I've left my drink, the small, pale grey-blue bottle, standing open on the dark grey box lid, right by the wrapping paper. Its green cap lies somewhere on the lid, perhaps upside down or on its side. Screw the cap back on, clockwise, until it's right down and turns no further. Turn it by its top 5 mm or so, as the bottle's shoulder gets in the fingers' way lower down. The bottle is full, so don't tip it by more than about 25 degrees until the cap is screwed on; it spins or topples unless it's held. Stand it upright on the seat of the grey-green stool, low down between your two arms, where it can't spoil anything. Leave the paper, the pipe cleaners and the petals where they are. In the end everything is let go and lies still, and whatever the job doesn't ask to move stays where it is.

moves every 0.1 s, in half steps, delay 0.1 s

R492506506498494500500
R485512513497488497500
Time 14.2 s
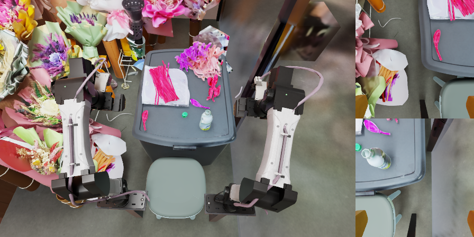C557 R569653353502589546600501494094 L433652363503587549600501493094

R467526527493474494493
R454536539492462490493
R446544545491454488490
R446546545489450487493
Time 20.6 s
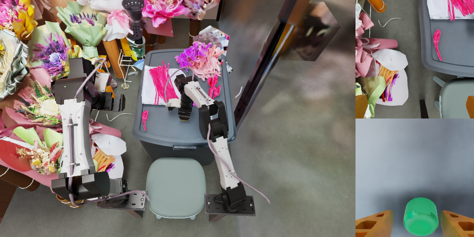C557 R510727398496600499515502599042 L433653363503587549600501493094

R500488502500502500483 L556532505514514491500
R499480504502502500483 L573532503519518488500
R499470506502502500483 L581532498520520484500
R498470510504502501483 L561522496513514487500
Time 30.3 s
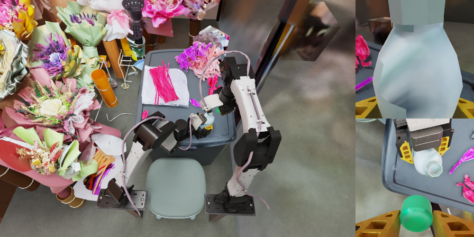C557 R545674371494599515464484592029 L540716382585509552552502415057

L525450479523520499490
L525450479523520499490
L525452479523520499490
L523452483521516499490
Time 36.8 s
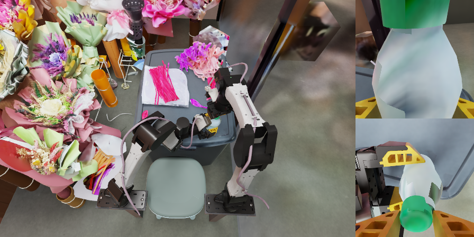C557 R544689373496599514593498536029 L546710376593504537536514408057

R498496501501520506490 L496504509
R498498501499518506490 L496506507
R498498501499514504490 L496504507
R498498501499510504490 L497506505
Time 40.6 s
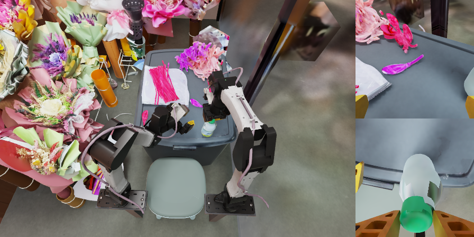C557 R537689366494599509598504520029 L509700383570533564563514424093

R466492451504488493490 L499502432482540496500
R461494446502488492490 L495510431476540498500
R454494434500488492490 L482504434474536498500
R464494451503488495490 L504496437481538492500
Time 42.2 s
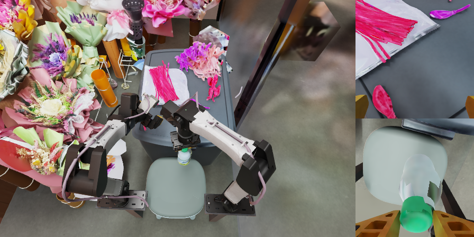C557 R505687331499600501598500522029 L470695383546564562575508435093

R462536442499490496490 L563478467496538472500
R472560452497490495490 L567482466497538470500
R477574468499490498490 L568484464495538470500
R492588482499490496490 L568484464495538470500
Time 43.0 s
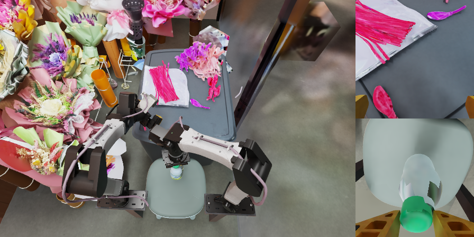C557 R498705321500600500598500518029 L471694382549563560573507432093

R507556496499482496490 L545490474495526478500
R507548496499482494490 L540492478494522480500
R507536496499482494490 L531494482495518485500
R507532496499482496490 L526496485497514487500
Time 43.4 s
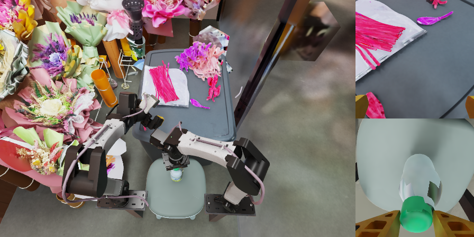C557 R498711321500600499598500518029 L474693380556561556569503428093

R507530497501482496490 L521496488496512489500
R509532498499480496490 L514498491498508491500
R511534498499480496490 L510498494499506496500
R511530498499482496490 L505498497
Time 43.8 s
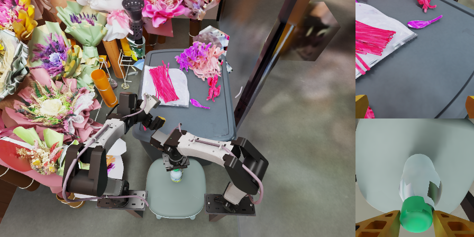C557 R498714321500600500598500518029 L476692379562559552565499424093

R511528498499482494490
R510528500499482496490
R510524500501482496490
R511520498499482496490
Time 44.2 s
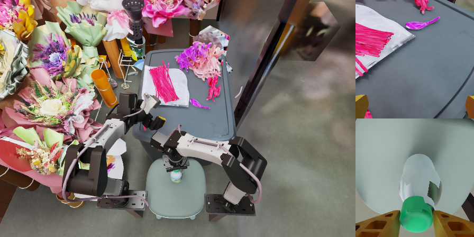C557 R498716321500600499598500518029 L477692379563558552565498424093

R511518498501482496490
R508516500501482496490
R508516500501482496490
R508514500501482496490
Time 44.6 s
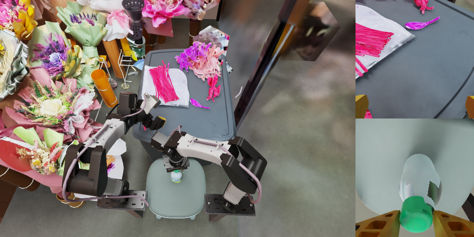C557 R498717321500600499598500518029 L477692379563558552565498424093

R508512500501482496490
R508510500501484496490
R508510500499488496490
R508510500499490496490
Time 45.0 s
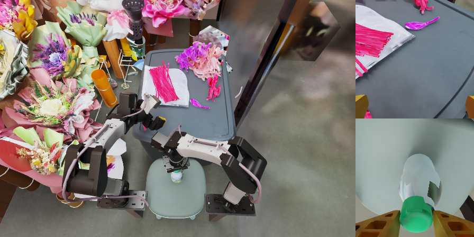C557 R498717321500600499597500522029 L477692379563558552564498424093

R508510500499492496490
R506510499499494496490
R507510497
R507510497
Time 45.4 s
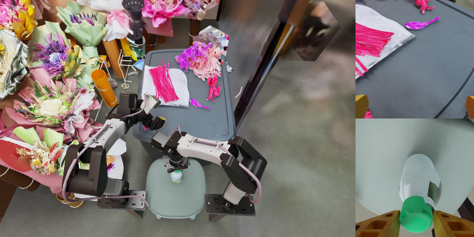C557 R498717321500600499597500525029 L477692379562558552565498424093

R507510497
R507510497
R507508497
R507508497499500496535
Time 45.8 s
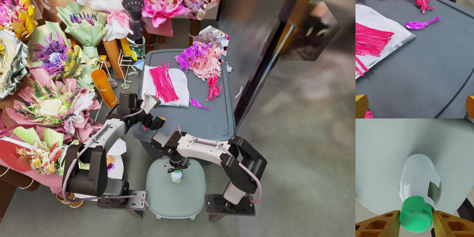C557 R498717321500600499597500526029 L477692379562559552565499424093

R507508497499500496535
R502500500500500498522
R493484504
R492466506505502505500
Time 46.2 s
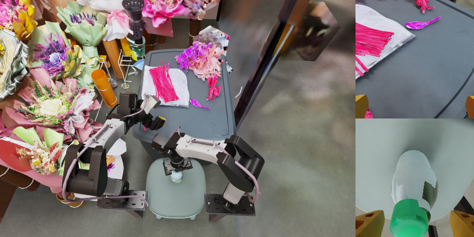C557 R500720320504600498596497527061 L477692379562559552565499424093

R490452506503502505500
R486410509504502507500
R474370516509502512500
R466364521512502519500
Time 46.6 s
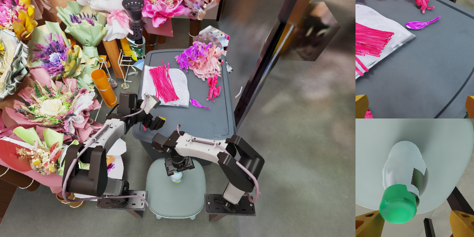C557 R503715318510599494596492527061 L477692379562559552565499424093

R467376519513502522500
R474414515510502517500
R479444512509502514500
R484460509509502512500
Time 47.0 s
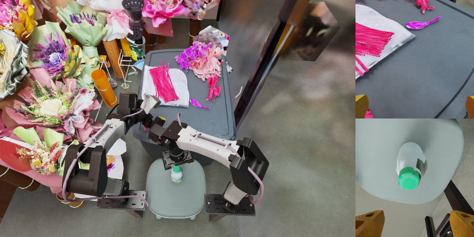C557 R500702320507600496596494527061 L477692379562559552565499424093

R486462507507502512500
R486462507507502512500
R486462507507502512500
R486468507507502512500
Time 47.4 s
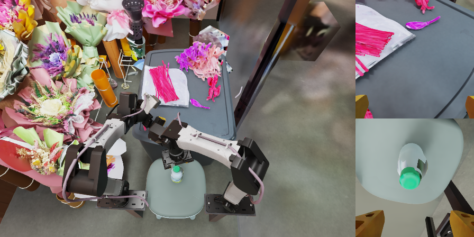C557 R500701320506600497596495527061 L477692379562559552565499424093

R491478502504502507500
R496490499
hold
hold
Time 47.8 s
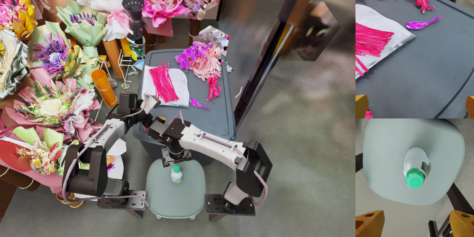C557 R499697321502600500596498526061 L477692379562559552565499424093

hold
hold
hold
hold
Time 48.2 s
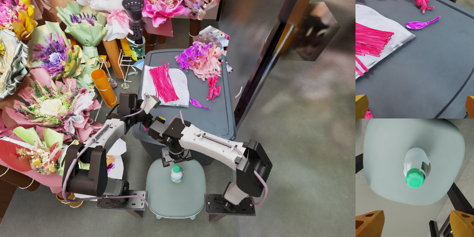C557 R499697321502600500597499526061 L477692379562559552565499424093

hold
hold
hold
hold
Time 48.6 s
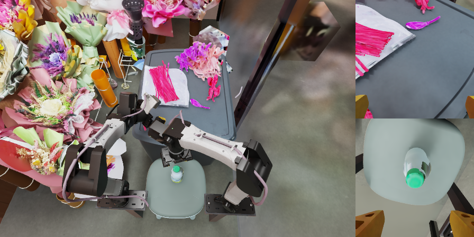C557 R499697321502600500597499526061 L477692379562559552565499424093

hold
hold
hold
hold
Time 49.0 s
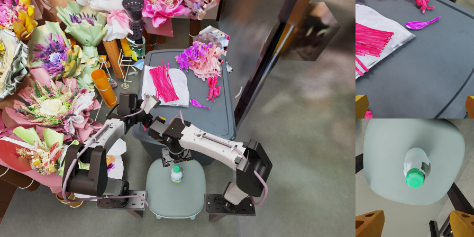C557 R499697321502600500597499526061 L477692379562559552565499424093

done
